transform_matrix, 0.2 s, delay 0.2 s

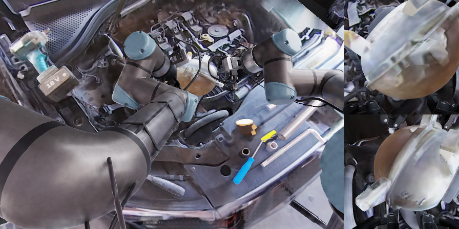R 695 -57 12, 15 46 -88, 95 18 26, 32. L 678 88 10, 17 -36 -92, -95 -31 -5, 71. Camera 218 113 793, 39 -1 -92, 1 -100 1
right matrix: -0.281 0.948 0.150 0.695 0.869 0.185 0.458 -0.057 0.407 0.259 -0.876 0.012; gripper: 0.032
left matrix: 0.267 -0.949 0.169 0.678 -0.881 -0.312 -0.356 0.088 0.390 -0.054 -0.919 0.010; gripper: 0.071

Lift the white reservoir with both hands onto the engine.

right matrix: -0.301 0.953 0.017 0.717 0.849 0.260 0.459 -0.071 0.434 0.153 -0.888 0.010
left matrix: 0.364 -0.926 0.096 0.691 -0.852 -0.373 -0.367 0.065 0.376 0.051 -0.925 0.012
